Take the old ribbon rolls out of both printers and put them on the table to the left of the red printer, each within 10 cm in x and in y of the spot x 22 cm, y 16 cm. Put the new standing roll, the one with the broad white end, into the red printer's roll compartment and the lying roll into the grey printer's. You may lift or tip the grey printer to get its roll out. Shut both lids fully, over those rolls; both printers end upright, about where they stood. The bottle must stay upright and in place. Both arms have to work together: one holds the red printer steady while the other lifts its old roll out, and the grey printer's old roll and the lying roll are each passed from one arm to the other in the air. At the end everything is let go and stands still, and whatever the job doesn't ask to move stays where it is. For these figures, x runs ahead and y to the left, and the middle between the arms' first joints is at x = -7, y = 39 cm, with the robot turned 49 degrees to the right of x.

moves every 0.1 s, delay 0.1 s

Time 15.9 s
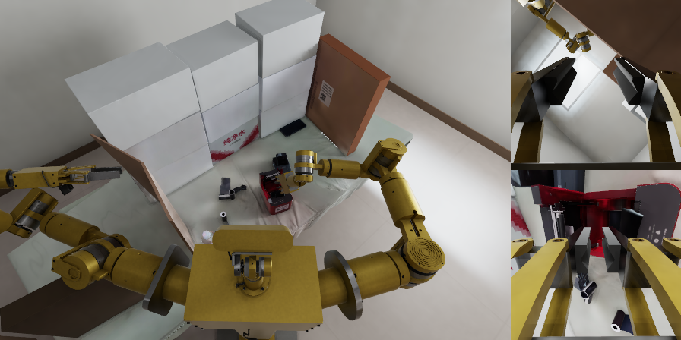C556 R524778416484587546530549418013e606696384 L403661360593528525463566566045e310700335

L537496545490495505500e510467524
L545500551490494506500e514462527
L551506555490493507500e519460529
L557514557491492509500e524456530
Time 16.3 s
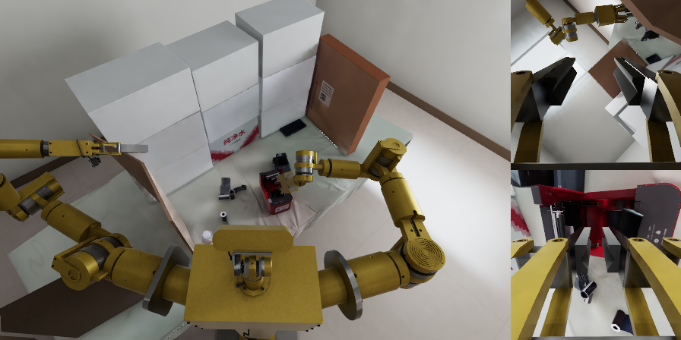C556 R524778416484587546530549418013e606696384 L419659381588537528453573550045e315686345

L562521558494491511500e530453530
L564528556497491513500e537452529
L565535551500493514500e543452527
L566541547503494515500e548453524
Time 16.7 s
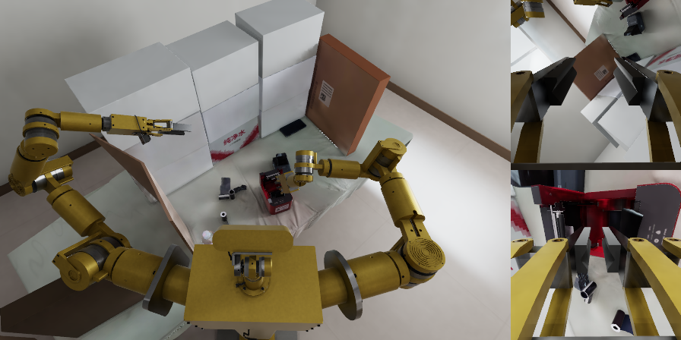C556 R524778416484587546530549418013e606696384 L446668406577552537436568537045e329667356

L563546541505495516500e553455521
L561551533508497516500e557458517
L557554525510500516500e560462512
L551557518510503517500e562466508
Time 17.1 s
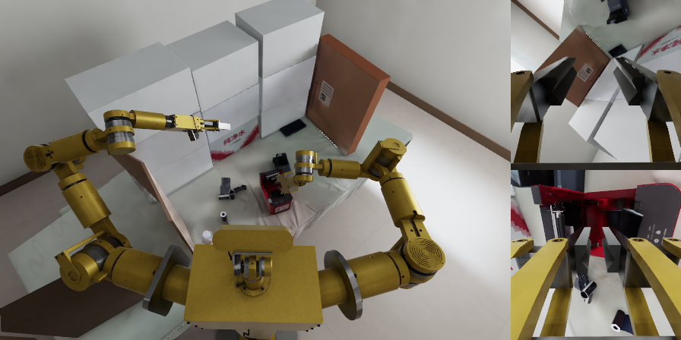C556 R524778416484587546530549418013e606696384 L472687424562562548421550537045e351650364

L546558512510504517500e563471505
L539560506510506517500e563477501
L532561500508508516500e559482498
L523559496507508515500e554486495
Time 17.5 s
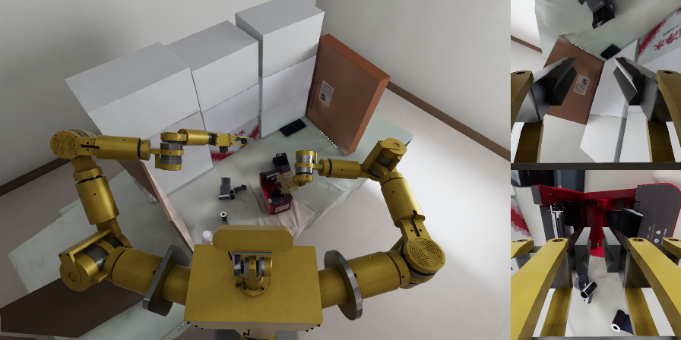C556 R524778416484587546530549418013e606696384 L491711429551567554416525548045e376639365

L515556494506508515500e550490493
L509551493504508514500e544494493
L504544494503506511500e537496493
L500536494502505509500e529498494
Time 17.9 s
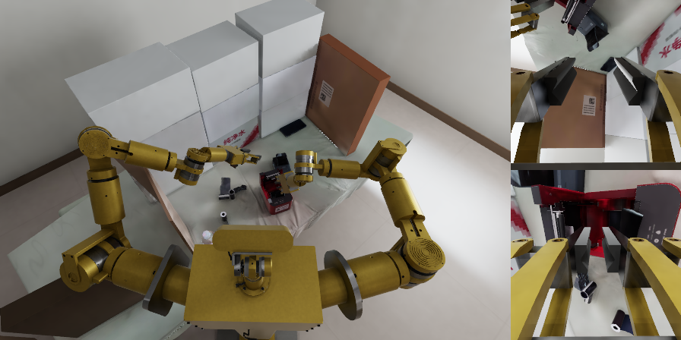C556 R524778416484587546530549418013e606696384 L497733427543572554419505559045e395635363

L497526496502504507500e521499495
L498514498501502504500e512499497
L499506499e505500499
hold
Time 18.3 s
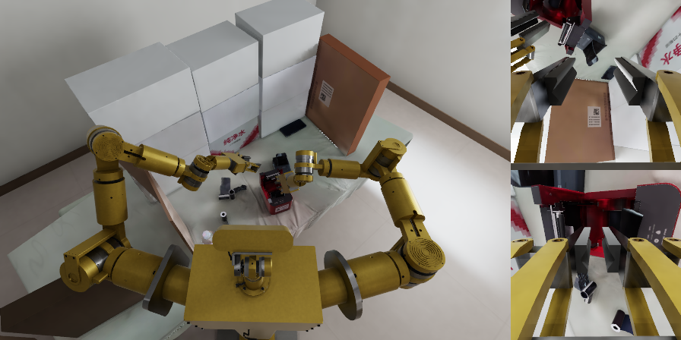C556 R524778416484587546530549418013e606696384 L497743425540574554422497563045e403634361

hold
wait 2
L501500501e500500500
L505503502500503500500e503501500
L509507504500506500500e506501500
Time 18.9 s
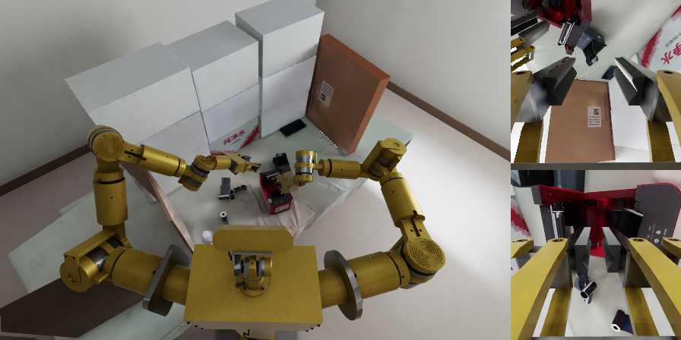C556 R524778416484587546530549418013e606696384 L497743425541574553423497563045e404634361

L510509507500507500500e509502500
L512512508499509501500e512503500
L511514508499510501500e514504500
L509514507499511501500e514504500
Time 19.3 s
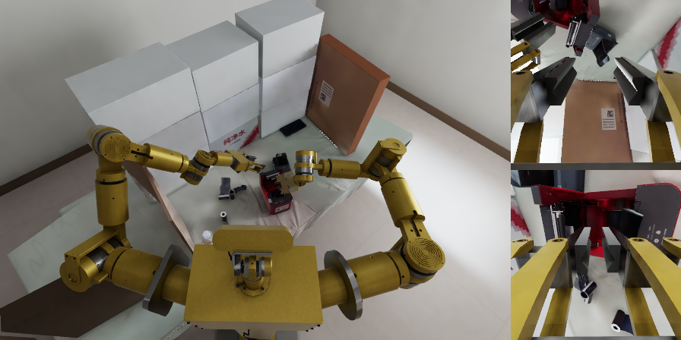C556 R524778416484587546530549418013e606696384 L503747427547575547432497573045e408635361

L503515507500513503500e514504500
L501515505499512503500e514505500
L497515502499512504500e514505500
L491515501500512505500e513505500
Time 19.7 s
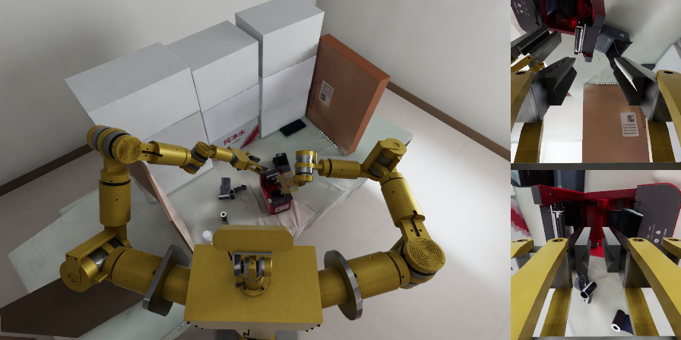C556 R524778416484587546530549418013e606696384 L505753428553577536447497585045e413637361

L490512499499510504500e511504500
L490510499498508503500e509504500
L492507499499506503500e507503500
L494505500500503502500e504502500
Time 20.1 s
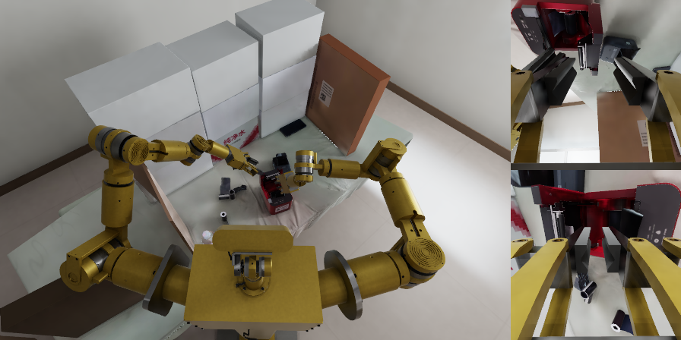C556 R524778416484587546530549418013e606696384 L502757427554580526461496592045e418638361

L498502501e502501500
hold
hold
hold
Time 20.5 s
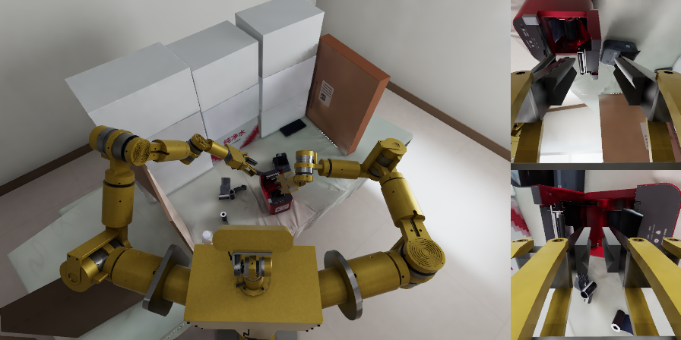C556 R524778416484587546530549418013e606696384 L501758427553581525463496593045e419640361

hold
L505517504e506512508
L512550509500500502500e514536523
L512560505e515542525
L506535497e508524513
L501511497
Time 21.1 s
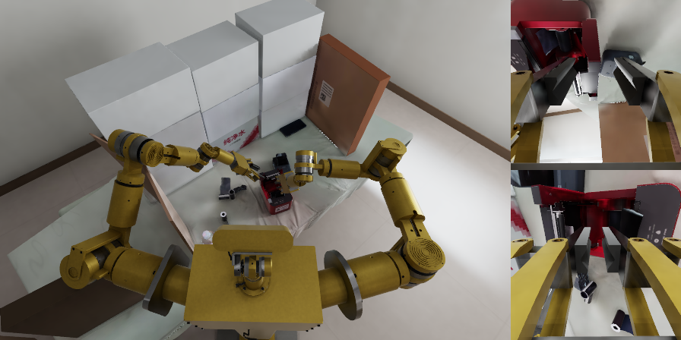C556 R524778416484587546530549418013e606696384 L504775430551582525463495593045e423650367

hold
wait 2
L500499500500500500495
L500500500500500500495
L500500500500500500495
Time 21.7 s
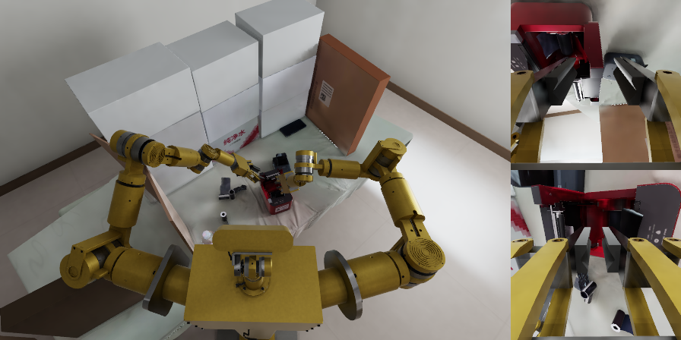C556 R524778416484587546530549418013e606696384 L504776430551582525463495593043e423651368

L500500500500500500495
L500500500500500500495
L500500500500500500495
L500500500500500500495
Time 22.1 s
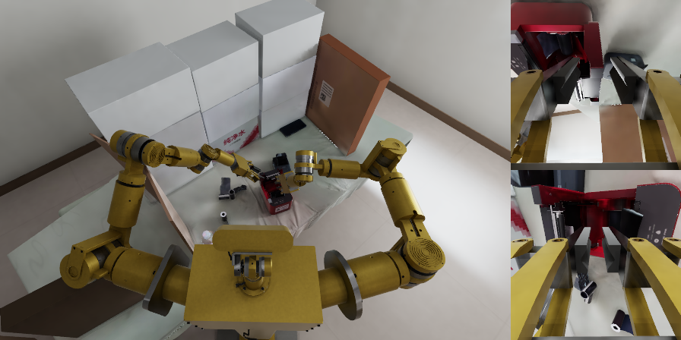C556 R524778416484587546530549418013e606696384 L504776430551582525463495593035e423651368

L500500500500500500495
L500500500500500500495
L500500500500500500495
L500500500500500500495
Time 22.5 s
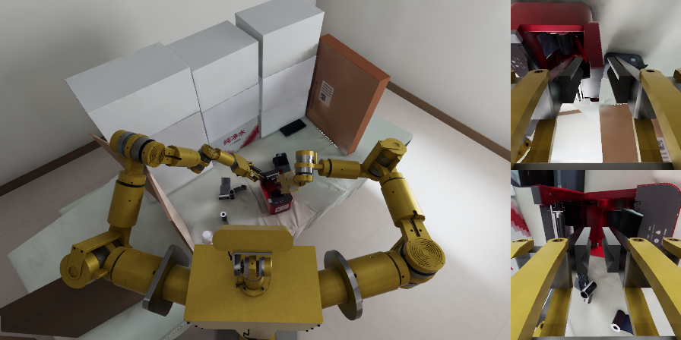C556 R524778416484587546530549418013e606696384 L504776430551582525463495593029e423651368

L500500500500500500495
L500500500500500500495
L500500500500500500495
L500500500500500500495
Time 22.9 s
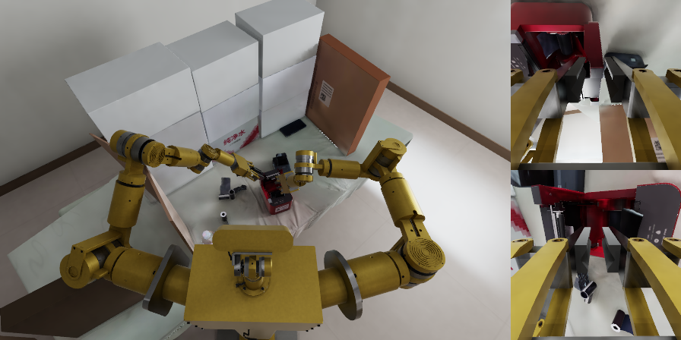C556 R524778416484587546530549418013e606696384 L504776430551582525463495593022e423651368

L500500500500500500495
L500500500500500500495
L500500500500500500495
L500500500500500500495
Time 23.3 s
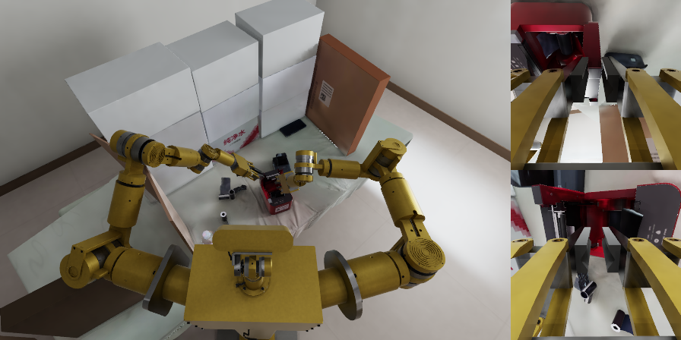C556 R524778416484587546530549418013e606696384 L504776430551582525463495593015e423651368

L500500500500500500495
L500500500500500500495
L500500500500500500495
L500500500500500500508
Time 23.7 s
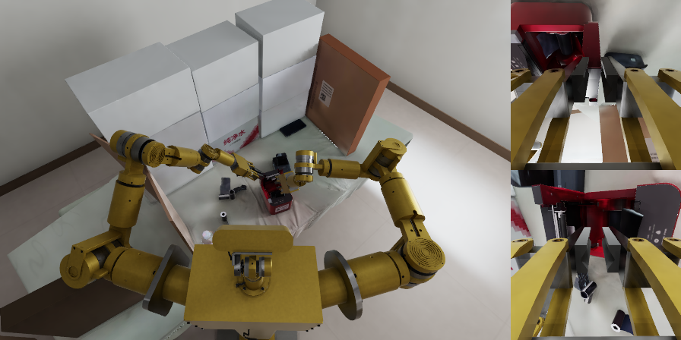C556 R524778416484587546530549418013e606696384 L504776430551582525463495593014e423651368

hold
hold
hold
R499505502499500500500e499503500
R496517505495500498500e495510499
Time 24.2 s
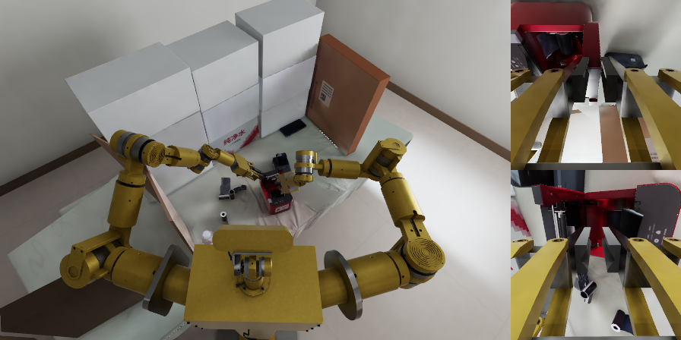C556 R524778417483587546530549418013e606697383 L504776430551582525463495593014e423651368

R494532507492500497500e489517498
R494543507490500497500e486522497
R497547506489500496500e485524496
R500542502491501497500e486521495
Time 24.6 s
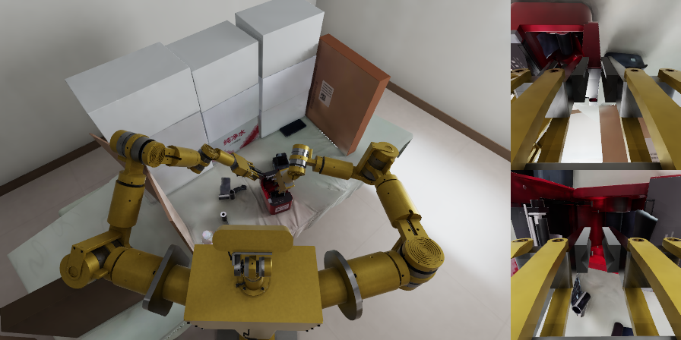C556 R523791421487593536533538413013e602702383 L504776430551582525463495593014e423651368

R501528500494501498500e491514497
R500512499e496506498
R499503499
hold
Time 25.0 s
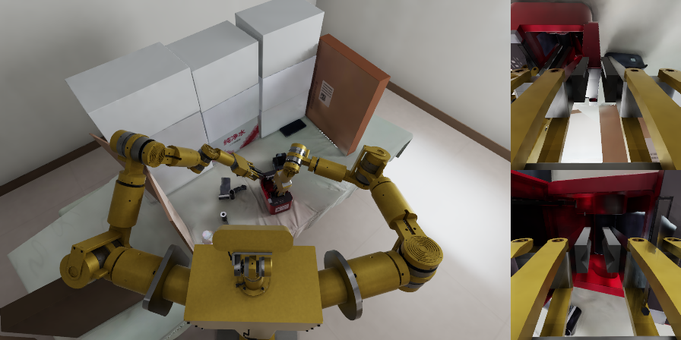C556 R523800422490595529533530411013e599708382 L504776430551582525463495593014e423651368

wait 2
R500501500498500499500e496500499
R500503499494500497500e487499498
R499504496491500497500e480498497
R498503495492501498500e483499497
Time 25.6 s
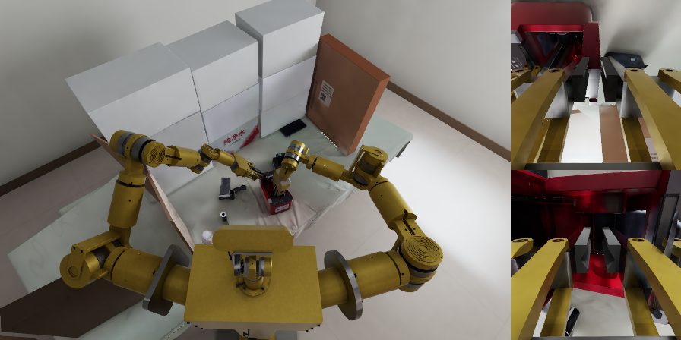C556 R522802421492597523534525409013e596708381 L504776430551582525463495593014e423651368

R498501497496501499500e490500498
R498500498
hold
hold
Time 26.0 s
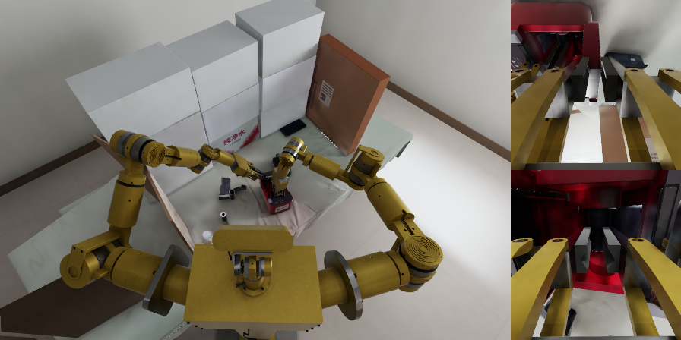C556 R522802420493598518534520408013e592708381 L504776430551582525463495593014e423651368

hold
R500500500500500500522
R500500500500500500522
R500500500500500500514
hold
